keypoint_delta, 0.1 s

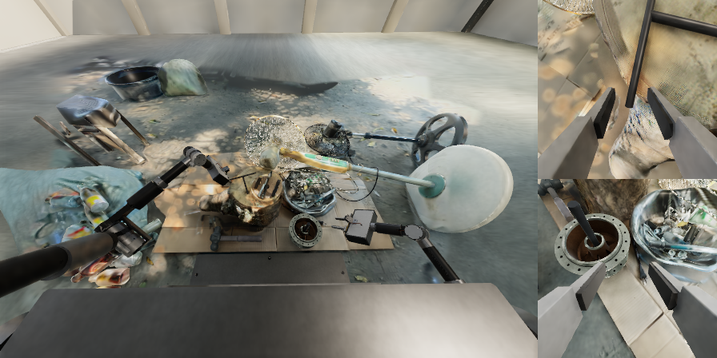R 336 737 298, -57 71 41, 58 0 82, 45. L -239 689 541, 31 92 24, 55 3 -83, 33. Base. Camera 947, 0 79 62, 100 1 0

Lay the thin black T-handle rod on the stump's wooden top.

R500500500502500504497500497 L502496497502501496498501504 B500500500
